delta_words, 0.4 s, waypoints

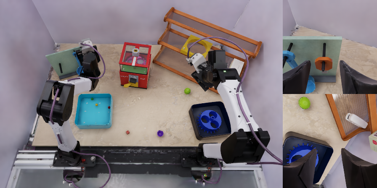R 328 745 482, 4 82 57, 74 -41 53, 44. L -281 780 683, -38 8 92, 92 0 38, 52. Camera 963, 2 88 48, 100 -2 0

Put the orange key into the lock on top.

R away 1 tipaway 0 open 1 L near 1 tipaway 0 close 42
